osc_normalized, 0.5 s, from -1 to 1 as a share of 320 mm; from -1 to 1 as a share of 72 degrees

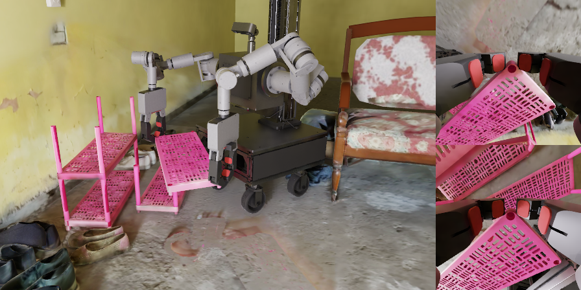R 429 -295 340, 2 -2 -100, -91 -42 -1, 3. L 412 355 344, 0 0 -100, 92 39 0, 3. Camera 1239 1547 1042, -52 -78 -34, -83 56 0

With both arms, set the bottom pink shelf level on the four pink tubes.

[-0.022, -0.085, 0.002, 0.002, -0.001, -0.010, 1.00, 0.000, -0.086, -0.001, 0.002, 0.002, -0.010, 1.00]
